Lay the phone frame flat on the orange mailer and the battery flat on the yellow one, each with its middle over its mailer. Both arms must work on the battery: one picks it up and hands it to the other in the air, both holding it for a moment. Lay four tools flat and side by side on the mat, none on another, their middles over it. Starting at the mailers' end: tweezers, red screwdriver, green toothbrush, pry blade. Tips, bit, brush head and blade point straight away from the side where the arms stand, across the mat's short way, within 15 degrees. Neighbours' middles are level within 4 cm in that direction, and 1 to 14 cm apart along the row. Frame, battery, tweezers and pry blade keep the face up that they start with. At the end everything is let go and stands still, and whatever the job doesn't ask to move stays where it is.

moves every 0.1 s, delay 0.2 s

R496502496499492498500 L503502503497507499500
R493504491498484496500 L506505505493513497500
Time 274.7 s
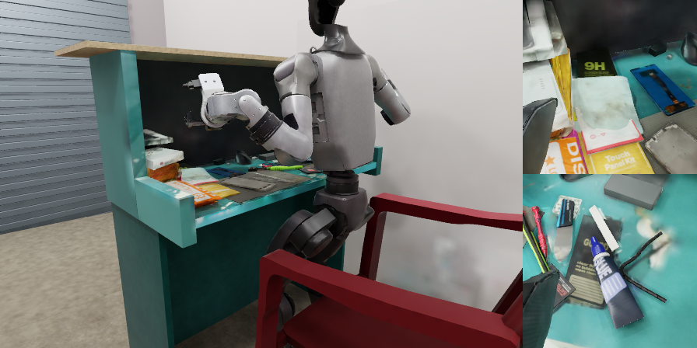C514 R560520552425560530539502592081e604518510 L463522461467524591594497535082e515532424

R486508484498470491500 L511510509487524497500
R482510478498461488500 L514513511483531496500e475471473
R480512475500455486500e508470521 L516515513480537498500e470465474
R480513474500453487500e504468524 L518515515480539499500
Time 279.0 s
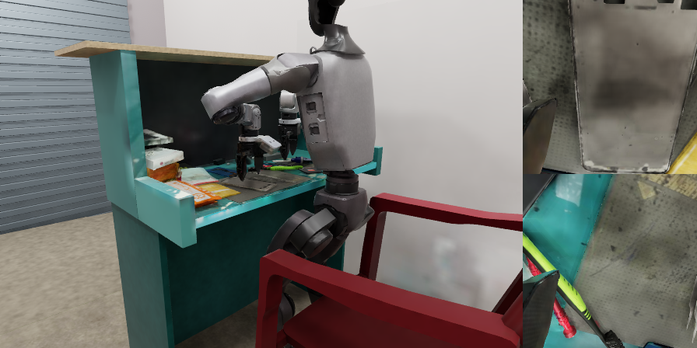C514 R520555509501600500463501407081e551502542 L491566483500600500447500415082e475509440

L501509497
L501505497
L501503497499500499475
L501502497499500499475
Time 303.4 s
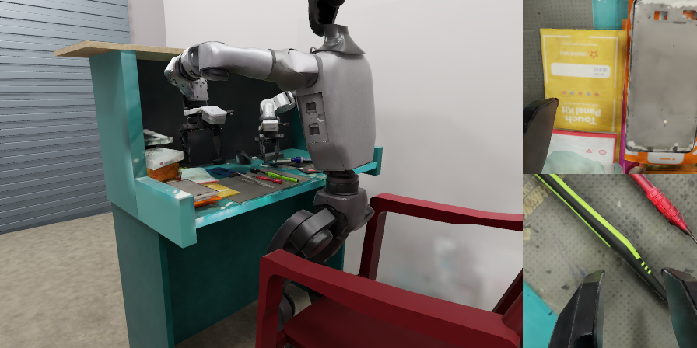C514 R506559510498587452401503510032e549502541 L463544456512598486426499433081e474486433

R495492530497548506500
R497493529498548505505
R498494530499547504500
R499495532501548503505
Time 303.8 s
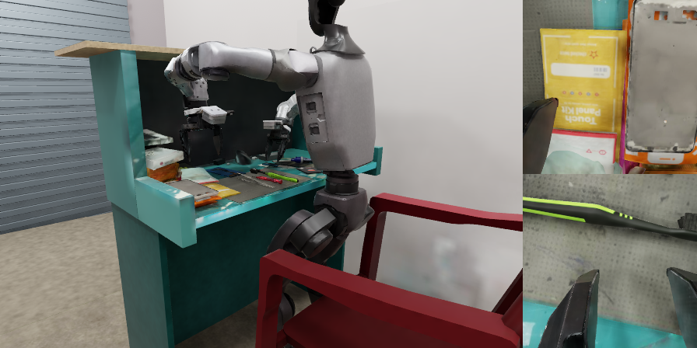C514 R507560520466584457424503565038e564506542 L463544456512598486426499433081e474486433

R500495534502548502500
R502496535503548500505e515527484
R503496536503548499500e507534479
R503495537503548499505
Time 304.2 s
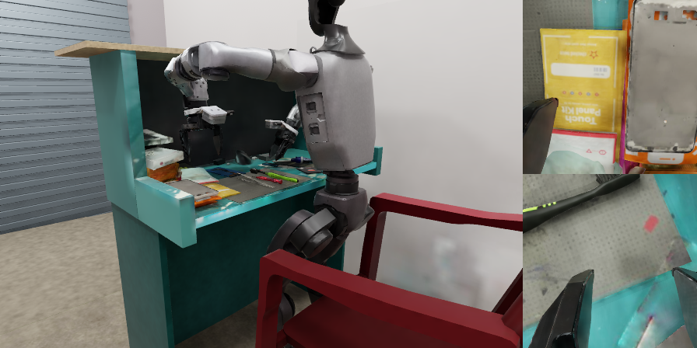C514 R508561530448584484474502597044e572512539 L463544456512598486426499433081e474486433

R506495542504549498500
R508497534502541498500
R509498529502532498500
R507497520503518498500e499504496
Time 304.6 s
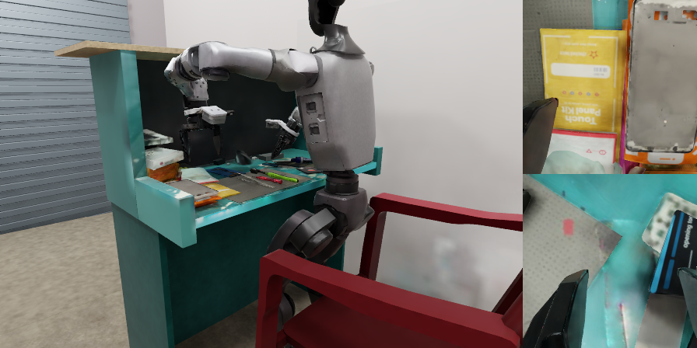C514 R508561539448585514530503595049e571523531 L463544456512598486426499433081e474486433

R505498511502508499500e502498502
R503498504
R499498501
R500498502
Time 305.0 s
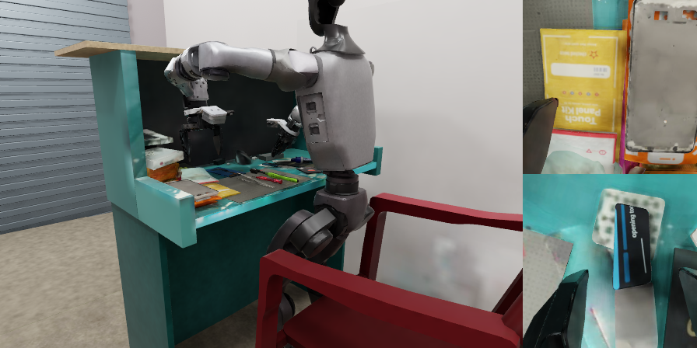C514 R510561544453585522545501589049e570526528 L463544456512598486426499433081e474486433

R500498502
R500498502
R500498501
hold
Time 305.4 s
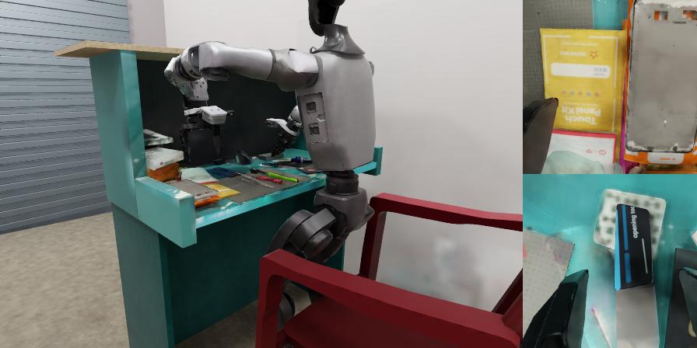C514 R510561544453585523545501589049e570526528 L463544456512598486426499433081e474486433

hold
hold
hold
R500508502498499495493
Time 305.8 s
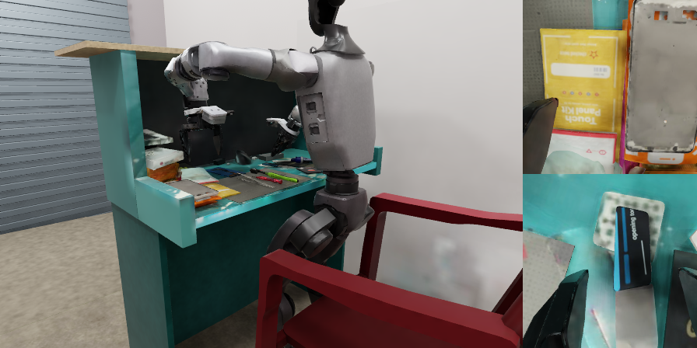C514 R510560544452585523544500590049e569525529 L463544456512598486426499433081e474486433

R500515504496499491493
R502522503494499487495
R503526499493500485500
R503522497494500488500e486491509
R503517497495500490500e490490509
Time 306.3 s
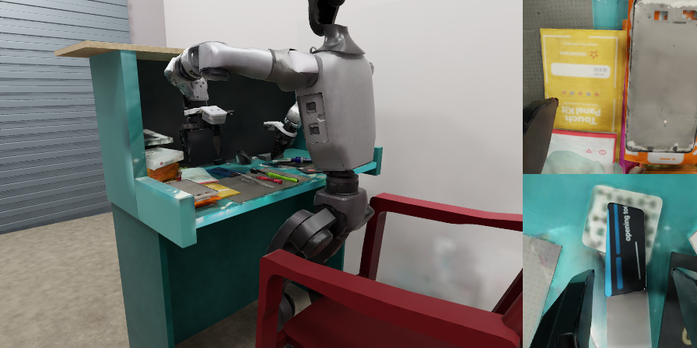C514 R510566546463591519544499590042e565524531 L463544456512598486426499433081e474486433

R502510496496500495500
R500506495497500498500
R499502497498500500466
R499500498498500500466
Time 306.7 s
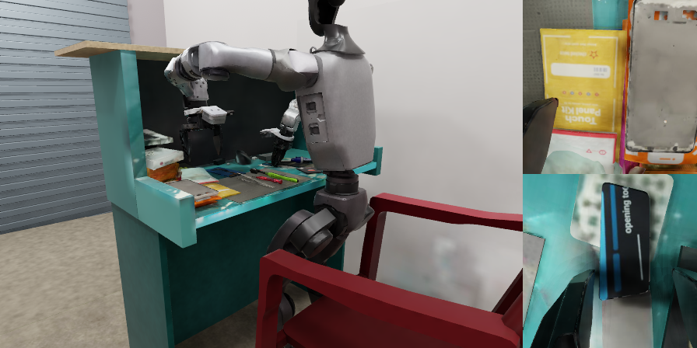C514 R511570545471594516544498590042e562521533 L463544456512598486426499433081e474486433

R499500499499500500481
R499500499499500500486
R499500499499500500486
R499500499499500500486
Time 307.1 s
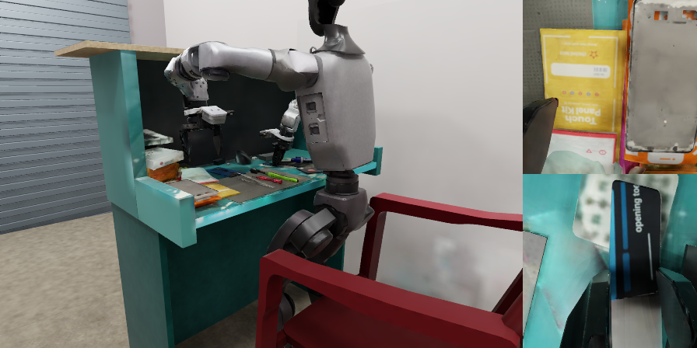C514 R511570545471595516544498590023e562521533 L463544456512598486426499433081e474486433

hold
hold
hold
hold
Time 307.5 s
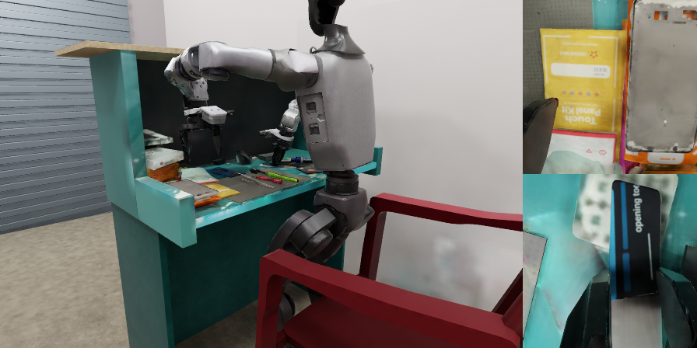C514 R510570545471595515544499590023e564521533 L463544456512598486426499433081e474486433

R499487499503497507490
R499474500506494514490
R499468494506480516490
R497468489504469515490
R501479484503459508490
R501488479502455504490
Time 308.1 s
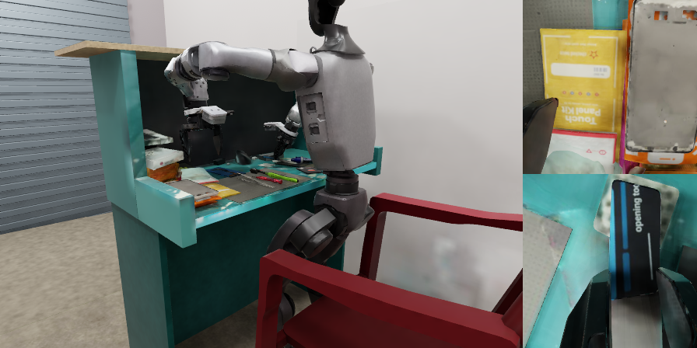C514 R511561543454588511525501597023e570517536 L463544456512598486426499433081e474486433

R502495477501454501490
R505499476501454499490
R507500478502454498490
R507501479503453498490
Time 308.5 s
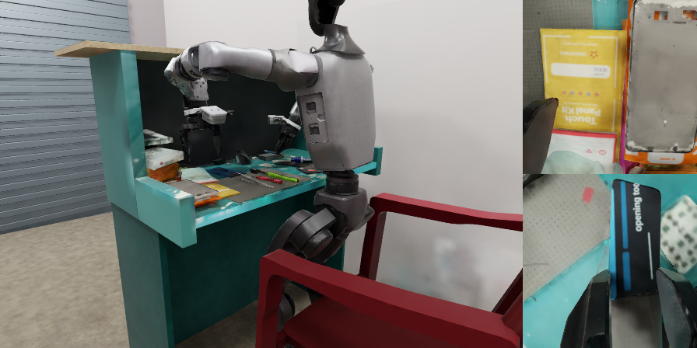C514 R511557535453587484470501595023e573507542 L463544456512598486426499433081e474486433

R508503481504453497490
R509503483505454497490
R509503483505454498490
R508503483506454498490e483505499
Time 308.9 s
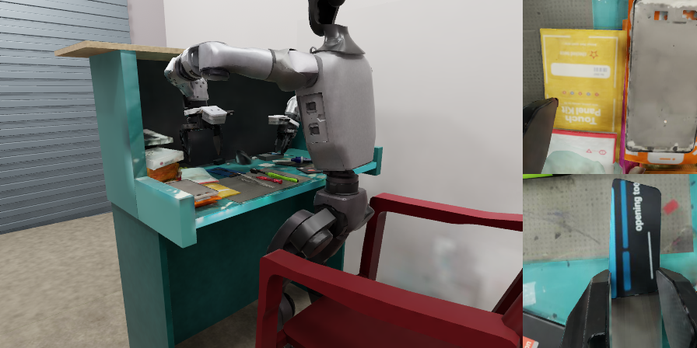C514 R513557527471589463423501564023e569502544 L463544456512598486426499433081e474486433

R508504484506454499490e481507498
R506503486507454500490
R506503488507455501490
R507504486506454501490
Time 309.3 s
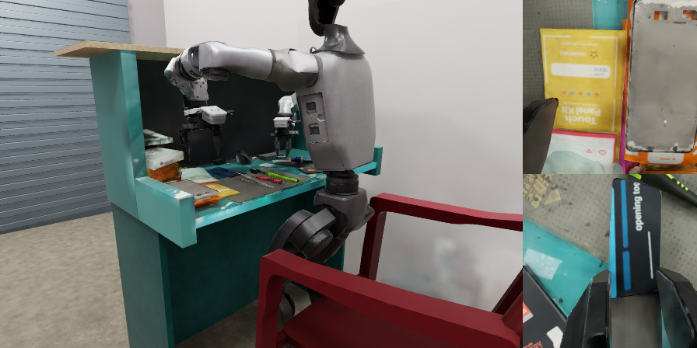C514 R516558519496591458401501512023e561502544 L463544456512598486426499433081e474486433

R507506486506454502490
R507507486506454502490
R506511487505457503490
R505514488504460503490
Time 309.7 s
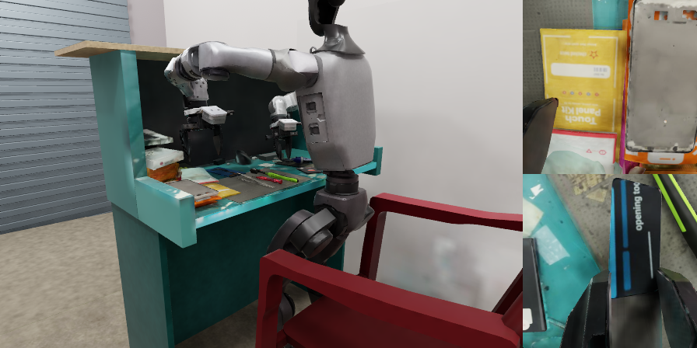C514 R518559512516593467410500456023e552503541 L463544456512598486426499433081e474486433

R504520495503475502490
R502524501503488501490
R500521504502497501490
R500516503
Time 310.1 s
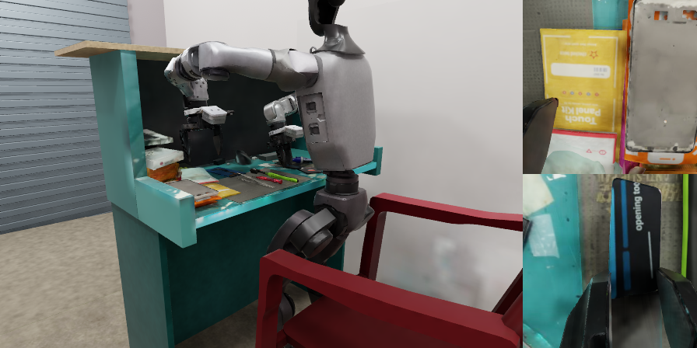C514 R520565508525594478432501427023e546506538 L463544456512598486426499433081e474486433

R500508503
R500504501
R499502500499500500518
R499502500499500500518
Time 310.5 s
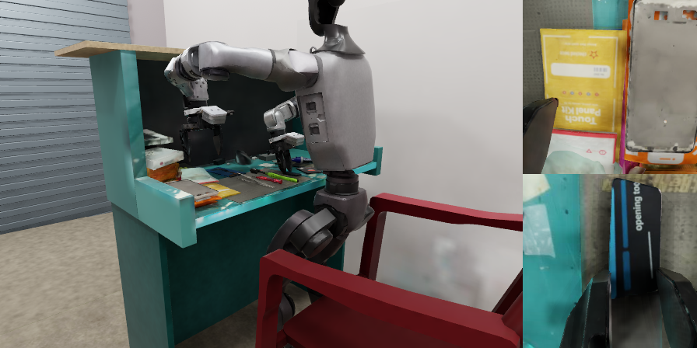C514 R520569509524595479432501426023e545507537 L463544456512598486426499433081e474486433

R500501500499501500512
hold
hold
hold
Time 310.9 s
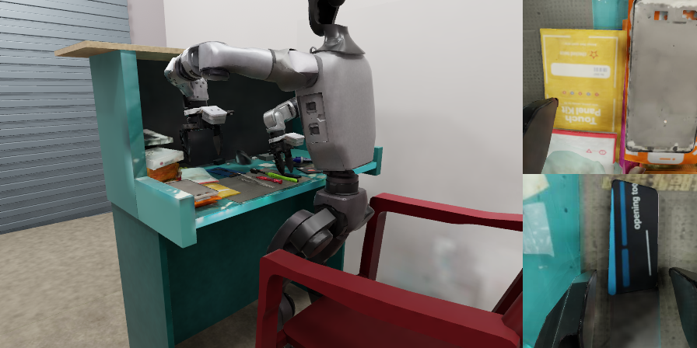C514 R520569509525595479432501426039e545508537 L463544456512598486426499433081e474486433

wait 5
R500486500
R500472500
R517467507509508509516
R533470514518517517516
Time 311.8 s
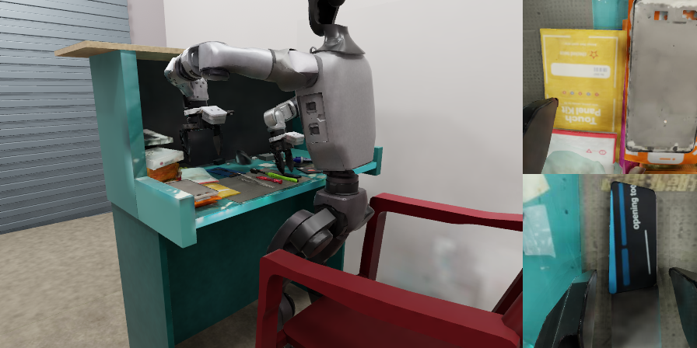C514 R520565510524595478431501428039e550506539 L463544456512598486426499433081e474486433

R546484518528522523525
R545495516531523524518e559500502
R536499516528520521518e543510494
R528499514523517517510
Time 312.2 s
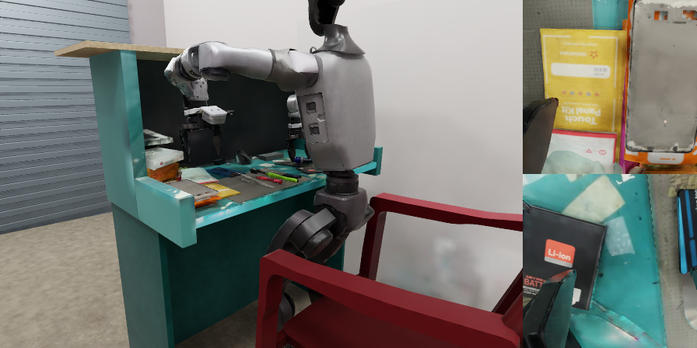C514 R536560517503600504414504449071e566502544 L463544456512598486426499433081e474486433

R514498507513509510505
R505497503506503505500
R501498500
R502500498
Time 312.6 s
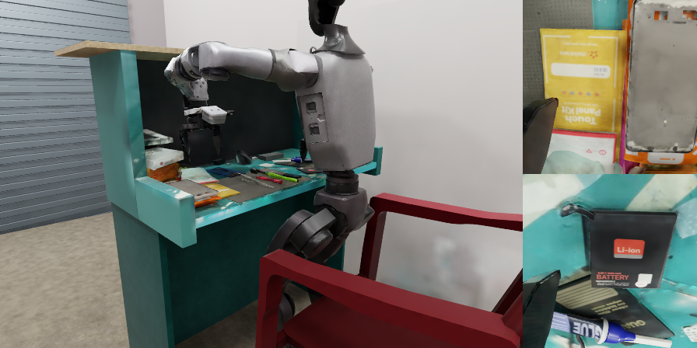C514 R542560521490597524407500463081e576505542 L463544456512598486426499433081e474486433

R502500497
R502500497
R502500497
R501500498
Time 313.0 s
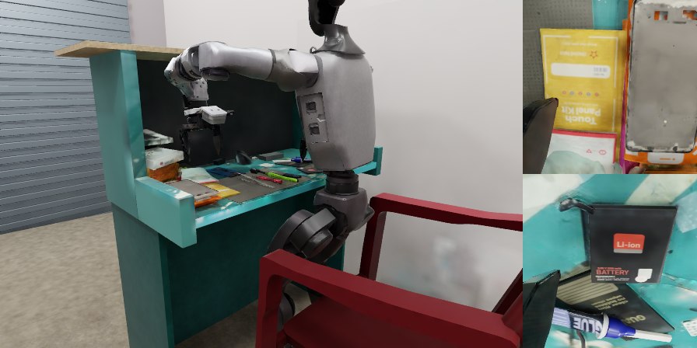C514 R542560521490596525407500463081e576505542 L463544456512598486426499433081e474486433

hold
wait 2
R499509500502502501495
R498517500503503502495
R498524503506503502500
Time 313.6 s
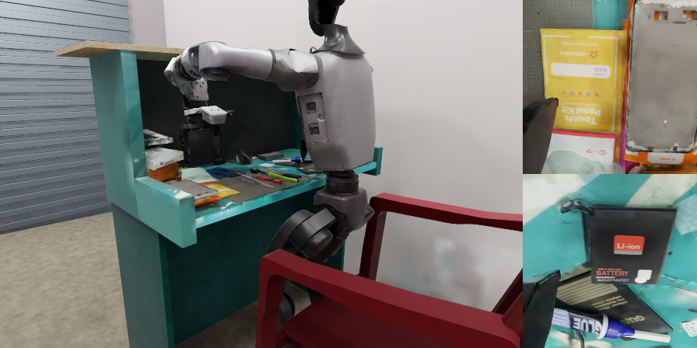C514 R542560520490597524407500462079e576507541 L463544456512598486426499433081e474486433

R498526505507502502500
R499521504506501502500
R499516504505501502500
R499508503503500501500
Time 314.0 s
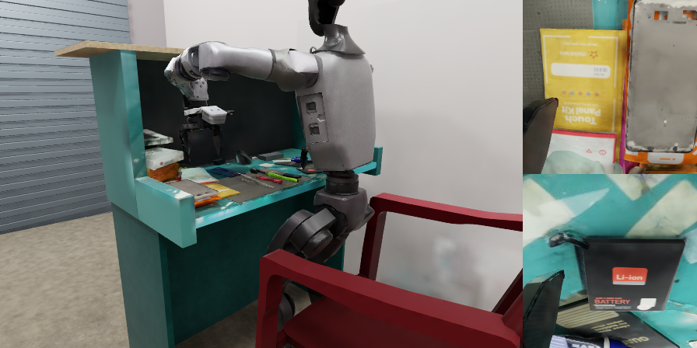C514 R542569520490595530406501465076e576512538 L463544456512598486426499433081e474486433

R499504502
R500501501501500501466
R500501501501500500466
R501501501500500500480
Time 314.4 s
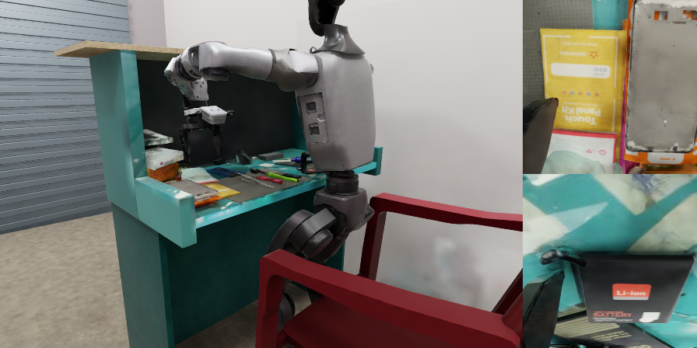C514 R542571521488594532406500465062e576514537 L463544456512598486426499433081e474486433

R501501501500500500485
R501501500500500500485
R501501500500500499485
hold
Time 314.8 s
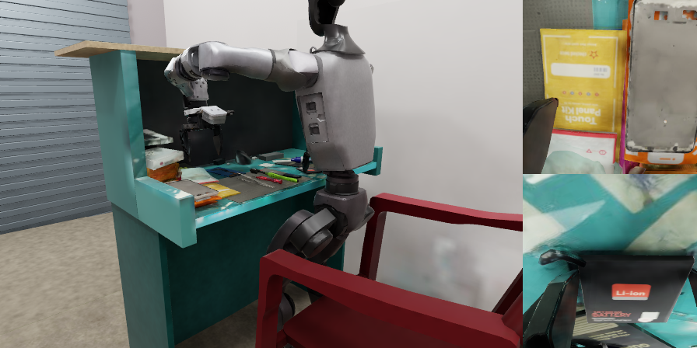C514 R542571521488594532406500465058e576514538 L463544456512598486426499433081e475486433

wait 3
R500488500 L507500507502507501500
R500475500 L513500514503514503500
R495465498500486501490 L523501527507527505500
R489462498500473503490 L531501535510536506500
R489472495499461501490 L536500542512542506500
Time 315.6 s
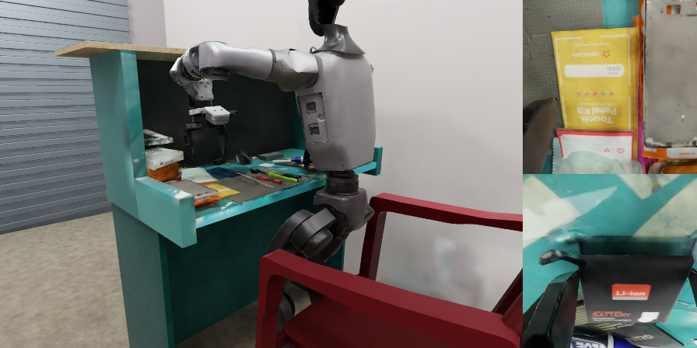C514 R542564522488594532408501462058e576509540 L467544460508599489417500445081e474486434

R490484489497456498490 L538500544513543505500
R491494488497453497490 L538500544514543503500
R493498488497453497490 L537499543514543502500
R494500491498453497490e503475501 L537499543514543500500
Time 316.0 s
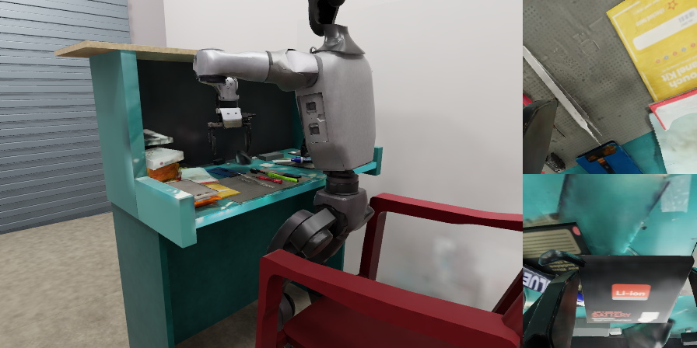C514 R536556522471593524438501422058e576496544 L482545476502600502400502495081e472490440

R494501492498453497490e500482500 L537499542514543499500
R491500495499453498490 L538500543513543497500
R488498498501453500490 L537500544513542496500
R489499500502454500490 L537502547512540496500
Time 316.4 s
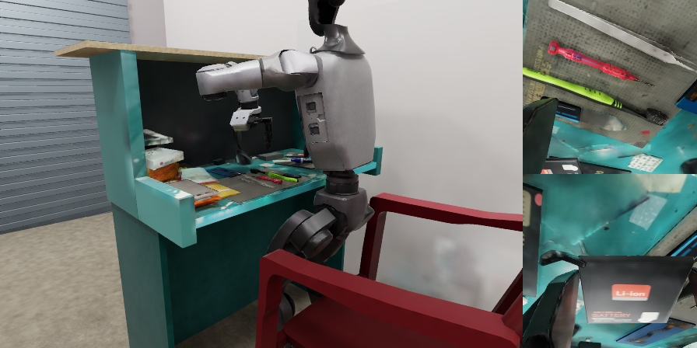C514 R534556519466594503490499400058e575487545 L498545491514598516413504548081e470497455

R488499500501454501490 L539504550512537496500
R489498502502462501490 L536506542508524498500
R490498503502470501490 L531511528503510499500
R492497502502483502490 L519510513e510501520
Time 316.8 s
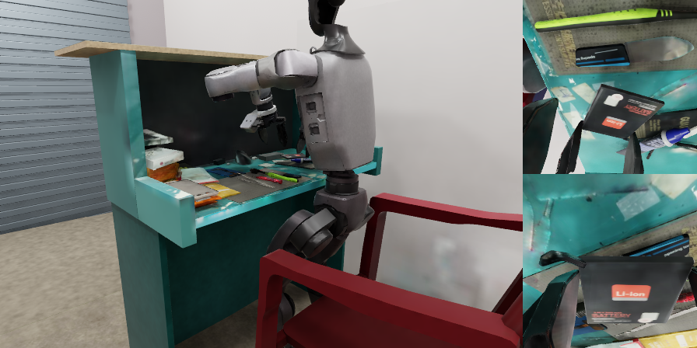C514 R531556518471594485543498410058e571484545 L512545507526594520443499582081e473497470

R493498503502493502490 L504503506e504495508
R495498503
R495498503 L502500501
R495497503 L501499502
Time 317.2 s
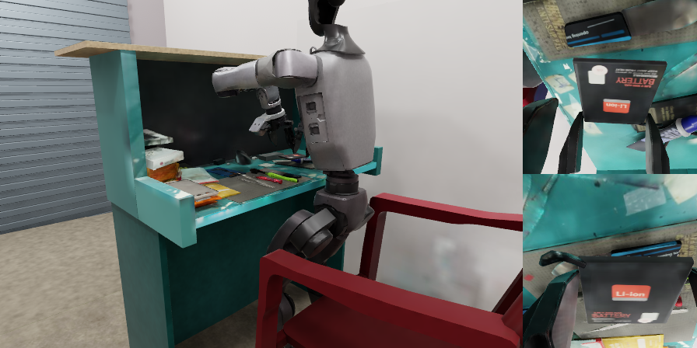C514 R530556518473594481555499416058e569483546 L517548510527594519444500583081e476496476

R495497503 L501499502
R496498502 L501499502
R497498502 L501499501
R497499501
